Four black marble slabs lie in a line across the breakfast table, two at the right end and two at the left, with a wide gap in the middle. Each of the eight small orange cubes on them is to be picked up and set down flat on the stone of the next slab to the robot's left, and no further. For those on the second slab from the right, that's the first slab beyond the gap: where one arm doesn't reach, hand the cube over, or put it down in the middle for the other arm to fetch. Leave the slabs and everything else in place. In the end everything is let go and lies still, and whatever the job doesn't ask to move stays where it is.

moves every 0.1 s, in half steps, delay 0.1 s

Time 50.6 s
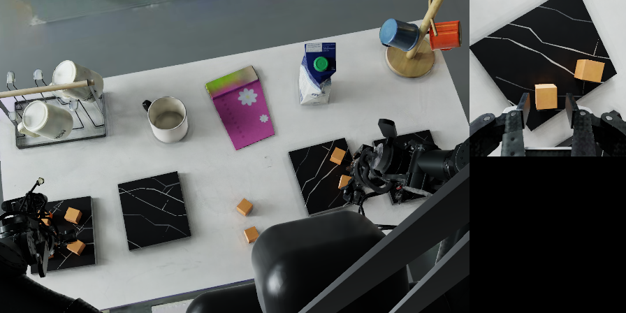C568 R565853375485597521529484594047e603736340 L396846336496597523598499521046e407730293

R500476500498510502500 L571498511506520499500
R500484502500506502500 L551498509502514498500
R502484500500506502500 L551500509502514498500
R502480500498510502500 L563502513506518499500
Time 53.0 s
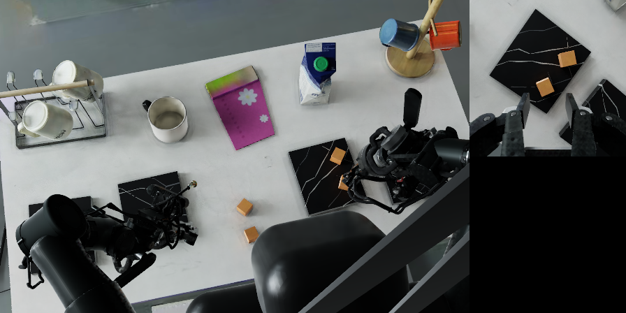C568 R565835374485597521564493577047e605720336 L468850350521590538589498455046e426738313

R500490500500510502500e490484500 L573506513504516499500e531524517
R500494500500506500500 L550506506502510500500
R500494498498508502500 L552504507502510500500
R502494498498512502500 L558506508502510500500
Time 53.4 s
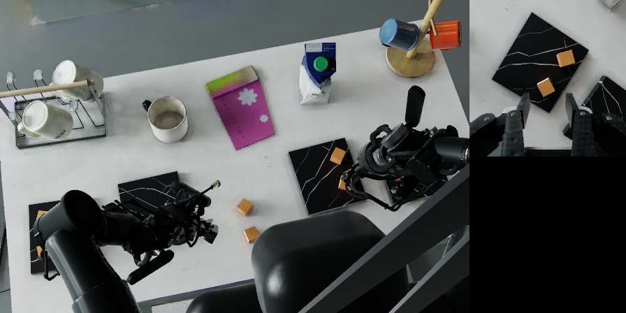C568 R565833374485597521569495572047e605718336 L480850352525589539585499447046e431742316

R502492500500512502500 L563506509502510498500
R500496498500506502500 L540504504502506498500
R500496498498506502500e490488500 L530502504502506500500
R500496500498510502500e487488501 L529504506502506500500
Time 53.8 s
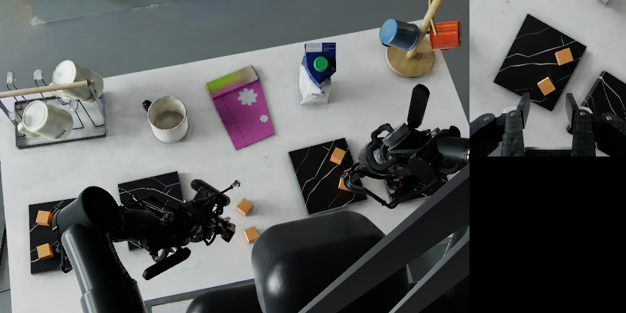C568 R565832374485597521574497568047e605718336 L490851353528588539582499442046e437744318

R500496502500508502500 L532502505502506500500
R502496500500506502500 L524502503502506500500
R502498498 L518502502e500514498
R502498498500504500500 L516502503500504500500e497516497
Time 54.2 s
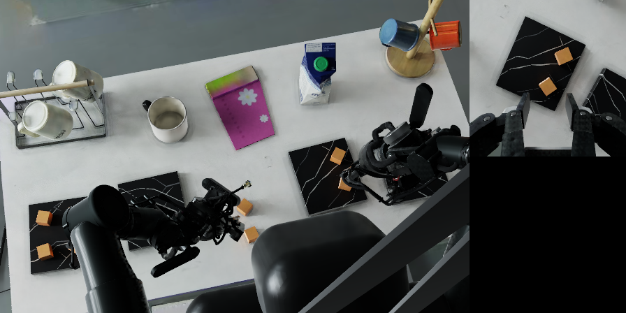C568 R565831374485597521577498564047e604716336 L495851354529587539579500439046e440746320

R502498498498506500500 L512504502500504500500
R500498498498506502500e492492500 L509502504
R500498500500506502500 L514502501502504500500
L514502501
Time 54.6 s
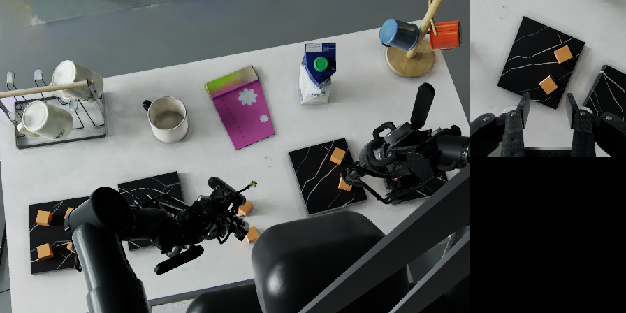C568 R565831374485597520580499561047e603716336 L498852355530587538578501437046e441748319

L506502501
Le493506496
Le491506496
L496500501
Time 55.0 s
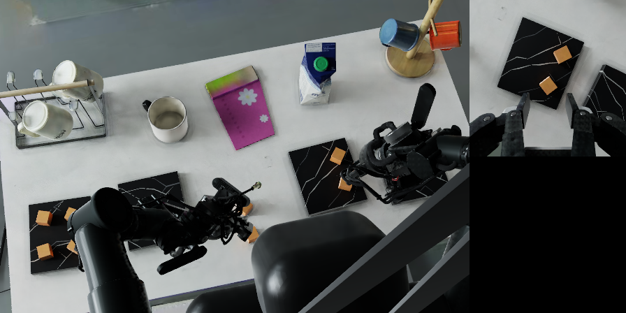C568 R565831374485597521580499560047e603715335 L500852355531587539577501436046e441749319

L495500503
L496500501
L496500501
hold
hold
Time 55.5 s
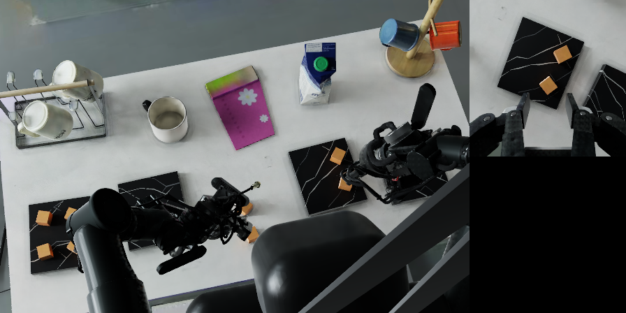C568 R565831374485597521580500560047e603715335 L500852355531587539577501437046e441749319

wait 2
L513522515500502500500
L526544532
L524532519
L521522508
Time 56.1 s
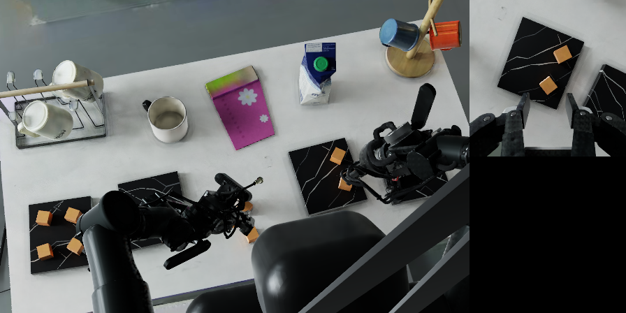C568 R565831374485597521580500560047e603715335 L502856359530587539577502436046e444753319

L520524512e510536492
L516518510500502498467e504534491
L510512500498500498467
L504506499498500500479
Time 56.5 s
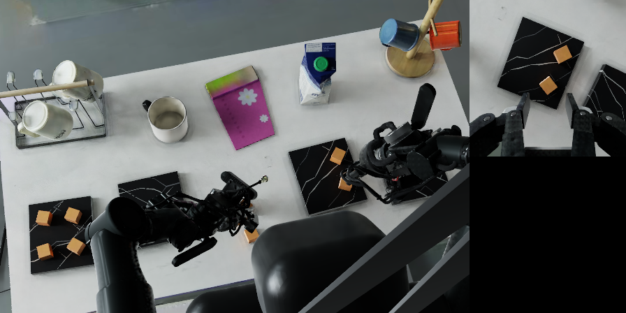C568 R565831374485597521580500560047e603715335 L504860362531587539577501436031e447758318

L504502499498500500487
L503486497498500500487
L503470497500500500487
L496440501
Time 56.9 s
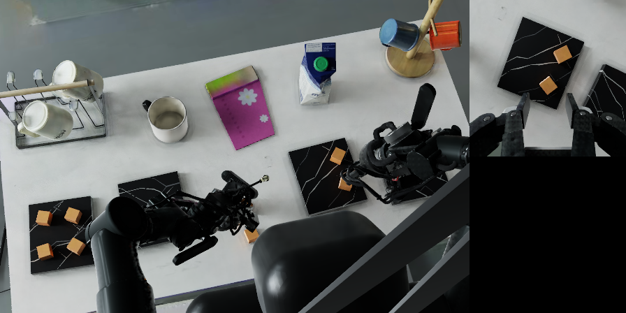C568 R565831374485597521580500560047e603715335 L505859361531587538577501436028e446757318

L487420503e453452498
L490444508e466472497
L494480507
hold
